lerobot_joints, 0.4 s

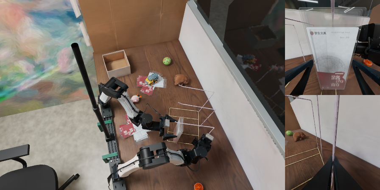R joints -4 126 72 42 -41 -7, 568 -175 149, 78 61 -16, 62 -79 -1, 3. L joints -53 112 53 58 -30 -1, 387 -104 197, 93 -37 -2, -37 -93 -1, 90. Camera 101 -458 1240, 13 51 -85, 97 -24 0
{"right_j1.pos": -3.8, "right_j2.pos": 126.4, "right_j3.pos": 71.8, "right_j4.pos": 42.1, "right_j5.pos": -41.5, "right_j6.pos": -7.0, "right_grip.pos": 3, "left_j1.pos": -52.7, "left_j2.pos": 112.4, "left_j3.pos": 52.8, "left_j4.pos": 57.7, "left_j5.pos": -29.6, "left_j6.pos": -0.8, "left_grip.pos": 99}

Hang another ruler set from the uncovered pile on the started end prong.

{"right_j1.pos": -3.8, "right_j2.pos": 126.4, "right_j3.pos": 71.8, "right_j4.pos": 42.1, "right_j5.pos": -41.5, "right_j6.pos": -7.0, "right_grip.pos": 0, "left_j1.pos": -55.1, "left_j2.pos": 107.7, "left_j3.pos": 47.1, "left_j4.pos": 56.5, "left_j5.pos": -32.8, "left_j6.pos": -2.4, "left_grip.pos": 100}
